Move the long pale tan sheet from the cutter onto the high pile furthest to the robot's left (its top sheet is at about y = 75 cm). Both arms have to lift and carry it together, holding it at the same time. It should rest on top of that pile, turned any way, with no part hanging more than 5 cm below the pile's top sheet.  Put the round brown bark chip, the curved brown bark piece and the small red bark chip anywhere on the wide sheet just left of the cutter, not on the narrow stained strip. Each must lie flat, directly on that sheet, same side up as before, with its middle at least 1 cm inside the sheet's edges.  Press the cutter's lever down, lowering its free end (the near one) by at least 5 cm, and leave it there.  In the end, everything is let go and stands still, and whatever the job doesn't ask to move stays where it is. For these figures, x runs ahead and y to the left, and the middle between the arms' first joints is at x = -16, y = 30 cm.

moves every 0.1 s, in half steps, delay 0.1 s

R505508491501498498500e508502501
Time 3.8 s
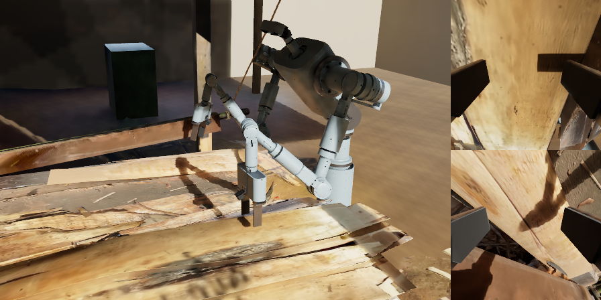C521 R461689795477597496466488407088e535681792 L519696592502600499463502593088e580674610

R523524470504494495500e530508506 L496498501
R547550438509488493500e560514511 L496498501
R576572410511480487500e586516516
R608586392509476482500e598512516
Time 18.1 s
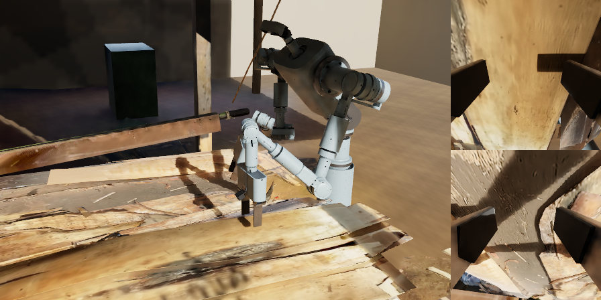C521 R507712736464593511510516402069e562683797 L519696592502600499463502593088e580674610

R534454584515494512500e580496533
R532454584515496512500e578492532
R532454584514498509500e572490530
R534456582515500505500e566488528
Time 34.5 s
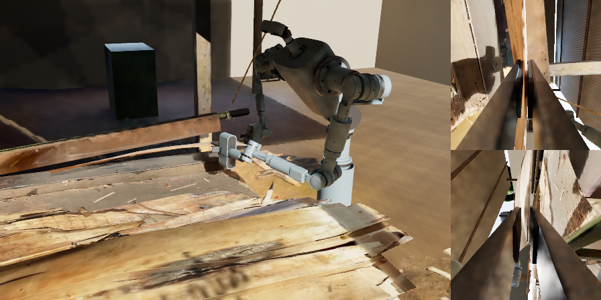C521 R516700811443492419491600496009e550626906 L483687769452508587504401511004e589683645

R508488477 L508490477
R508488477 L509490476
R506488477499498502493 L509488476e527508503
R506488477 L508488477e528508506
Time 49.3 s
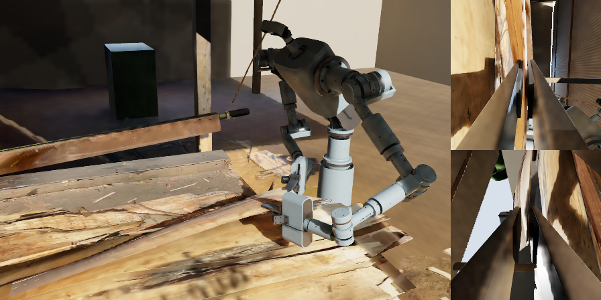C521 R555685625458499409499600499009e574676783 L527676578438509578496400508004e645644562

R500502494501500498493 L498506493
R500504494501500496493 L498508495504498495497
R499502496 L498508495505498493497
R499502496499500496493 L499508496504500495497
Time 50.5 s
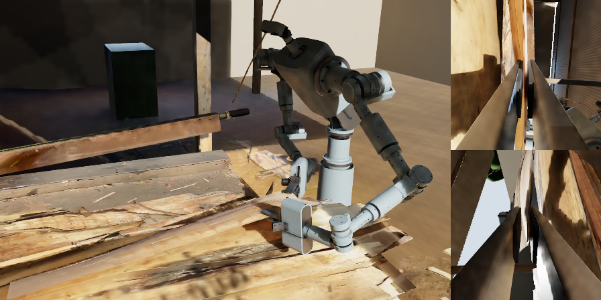C521 R555687623457502410501600502009e567676779 L527680575439510578493401507004e642644561

L499504497506500496497
R499500497499500496493 L499504497505500493497
R501502498 L499502497505498493497
L499502497504498495497
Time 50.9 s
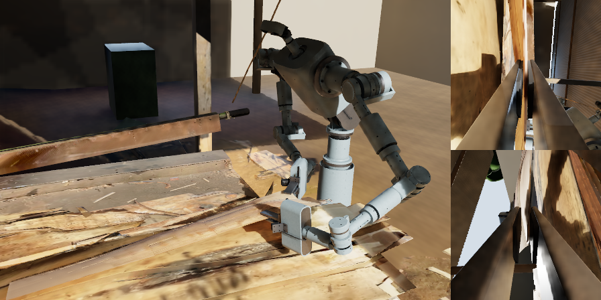C521 R555687623457503410502600502009e566676778 L527681575439510578493401507004e641644561

R501502498 L501504498504500495497
R499502497499500496493 L501504498505500493497
L501504498505500493497
L499502497504500495497
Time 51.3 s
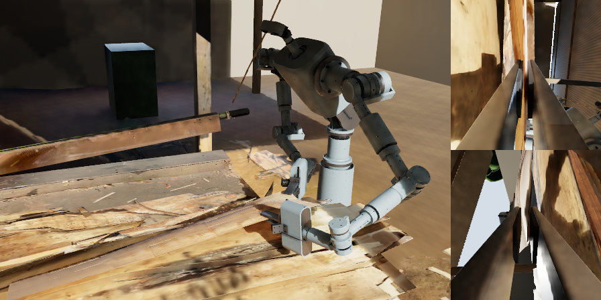C521 R555687622457504410503600503009e565676778 L527682575439510578492401507004e641644561

L498500499504498495497
Re490500499 L500500500504498495497
Re490500499 L502502501504500495497
L501500498504500495497
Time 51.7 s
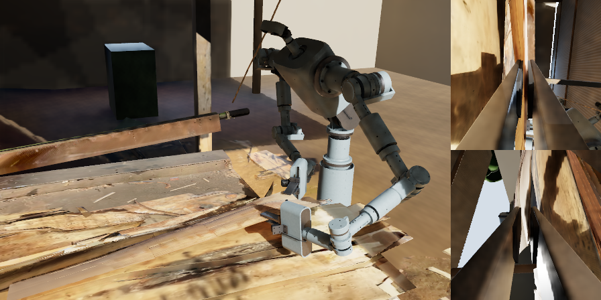C521 R554687622457504410504600502009e565676778 L527682575439510578491401506004e641644561

hold
hold
hold
L500504500495500496514
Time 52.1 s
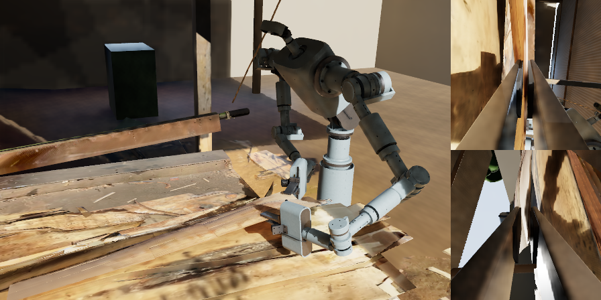C521 R554687622457504410504600502009e564676778 L527682575439510578490401505004e641643560

L500510500490500492509
L502516501483502490520
L502518501477502488519
L502520501475502487528
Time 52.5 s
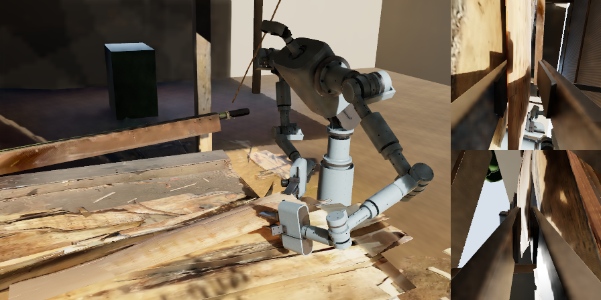C521 R554687622457504410504600503009e563676777 L526686575441527576480404519042e643638557

Re484500497 L504522501476502485523
Re480500495 L504520499476502485528
L504520499477502488521
L502516501482502491516
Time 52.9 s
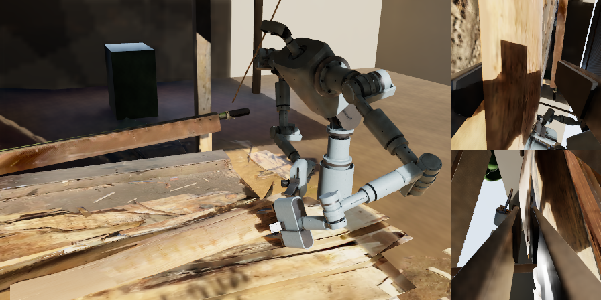C521 R555688622458504409503600503009e562676777 L526689574444544570472410534078e645630554

L502512501486502493510
L510506491493502495500
L517500481
Re482498496 L516500478
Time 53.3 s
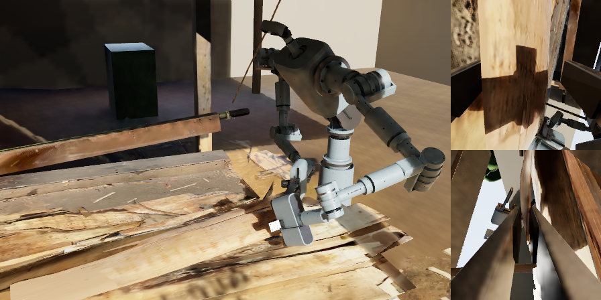C521 R555689623458505410504600503009e561676777 L528691572446550568468413539088e646626552

Re482498496 L516502480e509506505
L516502478e508508507
L517500476
L516500478
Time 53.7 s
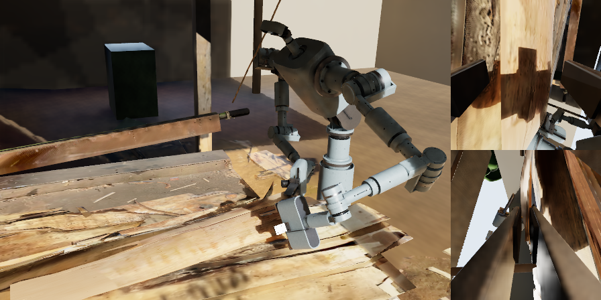C521 R555689623458504409503600503009e560676776 L532691567447550568468414539088e647626553

L515500482
R501502498503500499514 L511498487
R500504500507500498505 L508498490
R500504500509500499516e493500502 L508496490
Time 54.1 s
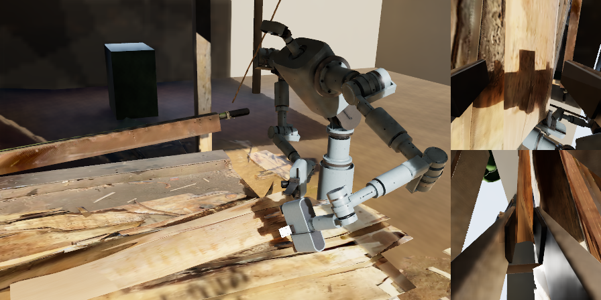C521 R554690623457508410507600506023e560676776 L534691565446550568468413539088e648626553

R500504500510500497517e492500499 L508494488
R501504498513498500530 L510492484
R500506500513498498525 L512490483
R500506500511500498527 L512484483
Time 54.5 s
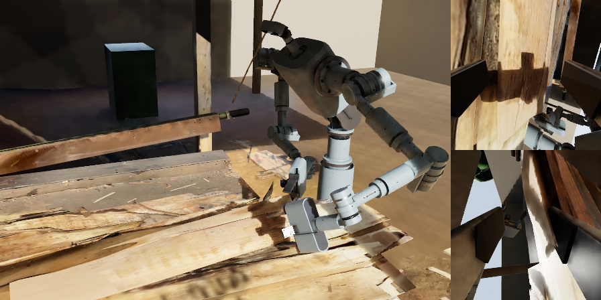C521 R554691623458516411508599514059e561676777 L536689562446550568468413539088e649625553

R502504501509500499518 L512480485
L507488492
R500502500504498499511e489498496 L505486493
R501502498506498500511e486498493 L505478491
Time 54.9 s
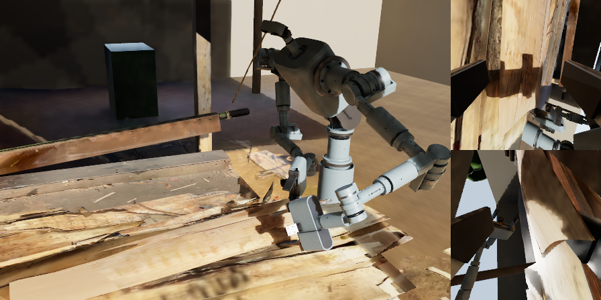C521 R554691623459521411510598518087e562676777 L538685560446550568468413539088e650623553

R511500504 L505482493
R524500511 L504490495
R527498514 L503492497
R525500513 L503490497
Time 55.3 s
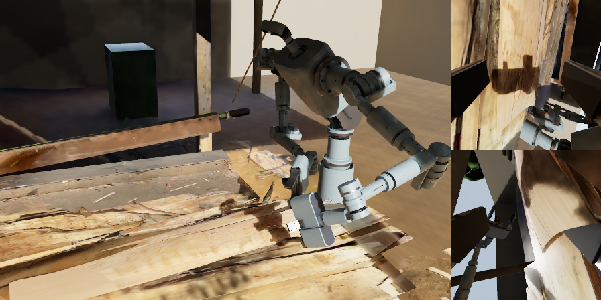C521 R558691624459521411510598518089e562676777 L539682559446550568468413539088e650622552

R516500508 L503494499
R512496508504500501489e494500500 L501496498
R512490513504500501489e493502502 L501496498
R514488509 L501496498
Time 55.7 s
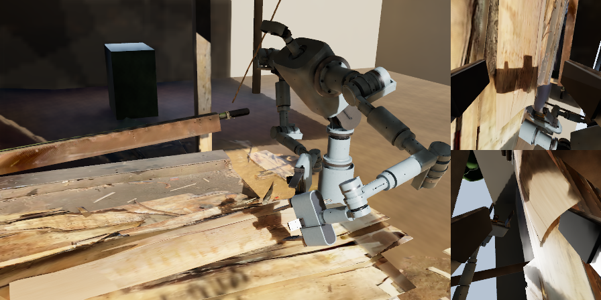C521 R561689627458522412511598519079e564676779 L539681558446550568468413539088e651622552

R509492510504498501500
R509492510 L501498498
R510494508 L501496498
R508494507502500501500
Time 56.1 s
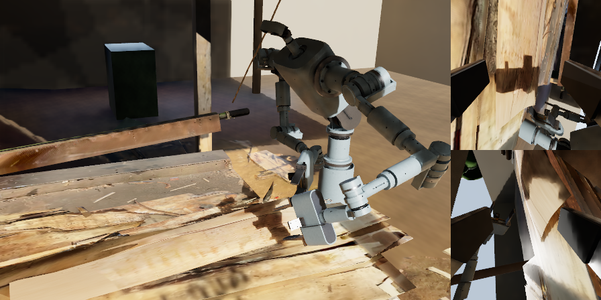C521 R563687629459523412511597520079e564677780 L539680558446550568468413539088e651621552

R508494507 L503498499
R509494505504498501500
R506496506e492500499
R504496506e489500496 L500498500
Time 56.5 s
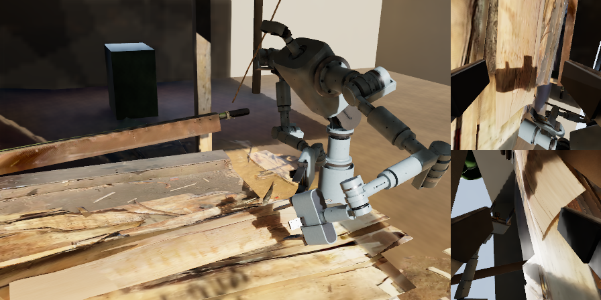C521 R564686630459524412511597522079e565677781 L539680558446550568468413539088e651621552

R506498502
R504498501504500499477
R501496503504500499477 L501498498
R502494501504498499493
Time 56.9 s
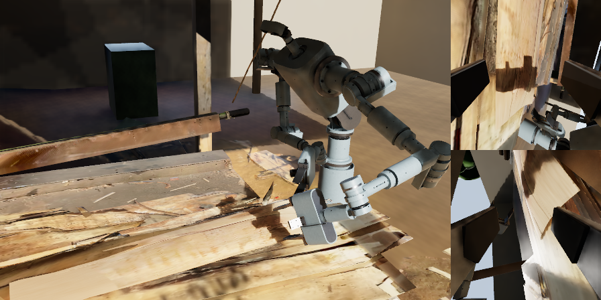C521 R564685631459526413512597523058e564677781 L539680558446550568468413539088e651621552

R500496500 L500498500
R502496501
R502498501504500501500 L501498498
R502496501e492498493
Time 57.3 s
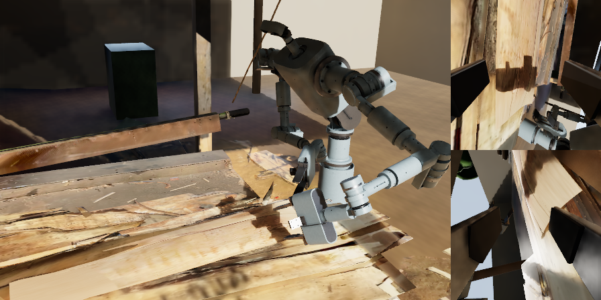C521 R564685632459528413512596525057e565677781 L539680558446550568468413539088e651621552

R502496501504498499500e487498493 L500498500
R502496501
R500496500 L501498498
R502496501504500501500
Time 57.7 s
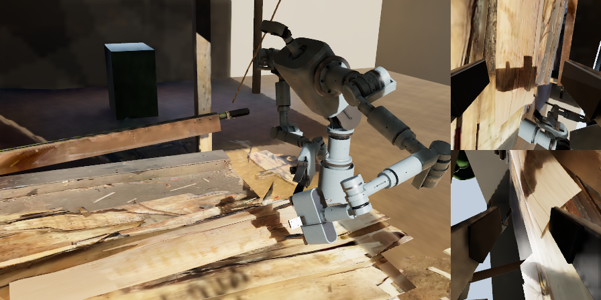C521 R564684632460529413513596526057e564677780 L539679558446550568469414539088e651621552

R501496503 L500498500
R502496501504498499500 L502498501
hold
hold
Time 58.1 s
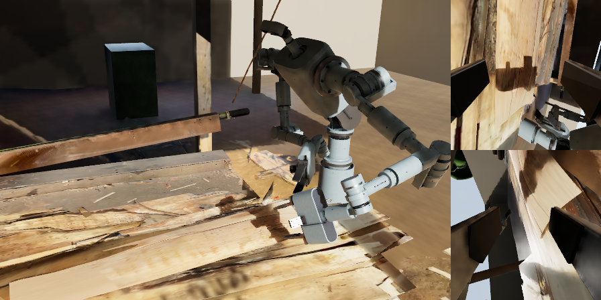C521 R564683632460531414514595528057e564677780 L540679558446550568469414539088e651621552

Re489500496
Re489500496
hold
hold
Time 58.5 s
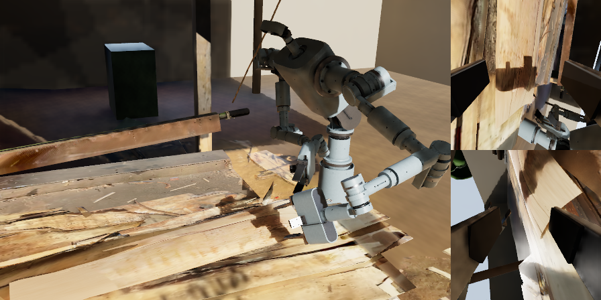C521 R564683632460532414513595529057e564677779 L540679558446550568469414539088e651621552

hold
R483496507498506493500e499502504
R435492528491522478500e509506516
R379492559485542459500e520512535
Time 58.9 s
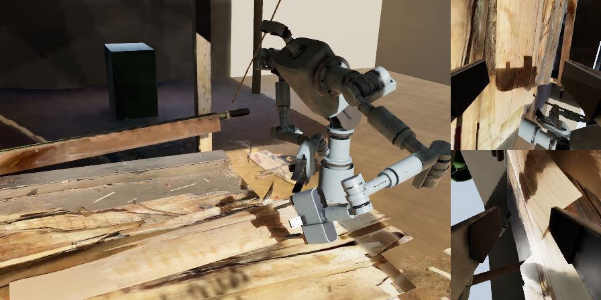C521 R554681636454533418529593521057e566678783 L540679558446550568469414539088e651621552

R339500593481558446500e529514544
R318512624477568445500e535514551
R320526648476570447500e538512554
R342534658478566454500e537510551
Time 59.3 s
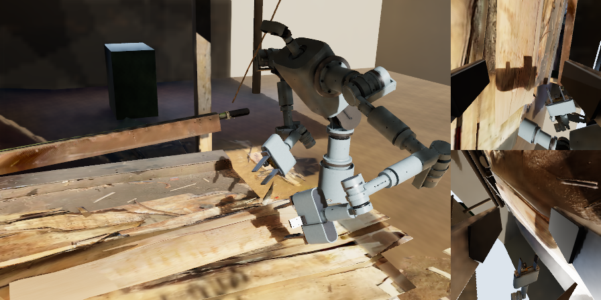C521 R516684664433544441565574481057e572680792 L540679558446550568469414539088e651621552

R381532638482556468500e529506542
R432522588490534481500e518502526
R478510532496510494500e507502511
R496502505
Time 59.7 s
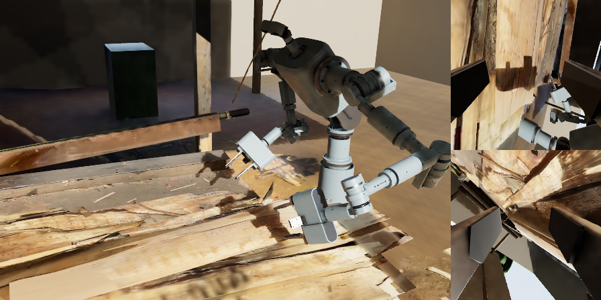C521 R503688680427549453567564462057e576681797 L540679558446550568469414539088e651621552

hold
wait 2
R487506506501504498500e496500494
R450528527499516491500e479502493
R403552552495532483500e455506490
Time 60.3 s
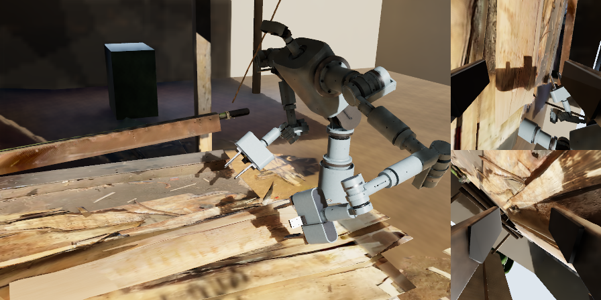C521 R498691683426551456567561458057e573681797 L540679558446550568469414539088e651621552

R363566581493546478500e434508487
R335570607490558475500e419506484
R323566626485568471500e407502482
R324558641478576471500e399496481
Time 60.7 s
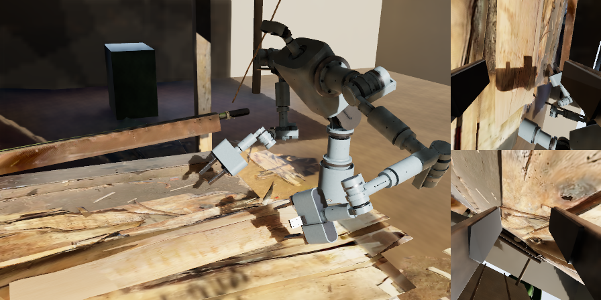C521 R465707705425565485553544427057e557682794 L540679558446550568469414539088e651621552

R338548646474580472500e396490482
R359536639470582472500e397484480
R385522625467580473500e401478480
R412512604469574474500e409474480
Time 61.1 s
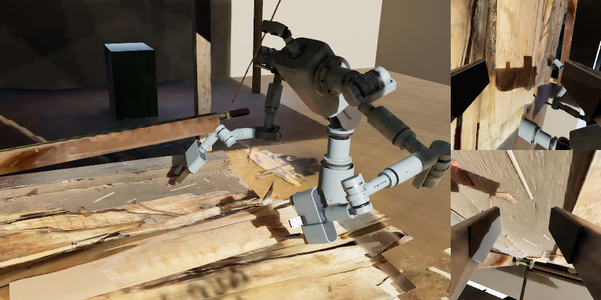C521 R433717738445582513497514401057e535679789 L540679558446550568469414539088e651621552

R436506579470566477500e420472480
R455500554474554482500e438474484
R469496534481538487500e453480490
R483496517488520492500e472488494
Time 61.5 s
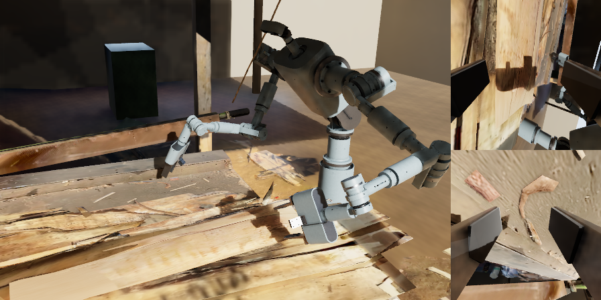C521 R425718749461591516463500407057e523675786 L540679558446550568469414539088e651621552

R494496506497508497500e491494497
hold
hold
hold
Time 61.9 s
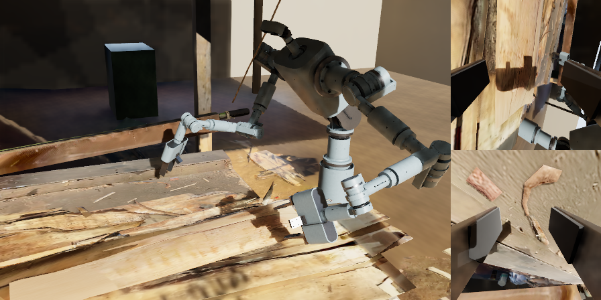C521 R424718750463591516461500408057e520674786 L540679558446550568469414539088e651621552

hold
R494512500
R488522498499500502500
R492518499
R492520499501500503500e482500527
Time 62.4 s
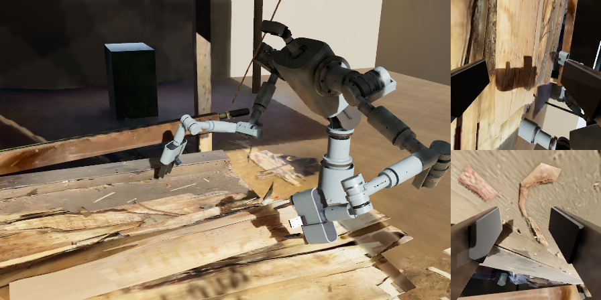C521 R423721749462591516461500408057e520674787 L540679558446550568469414539088e651621552

R488524498e476500532
R486524504
R489524500501502503500
R494514500
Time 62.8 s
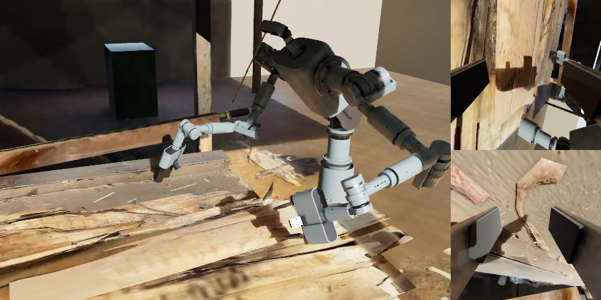C521 R420727749461591516460499408057e517674791 L540679558446550568469414539088e651621552

R496516499e487498512
R494524498e486498516
R495518502
R497510501
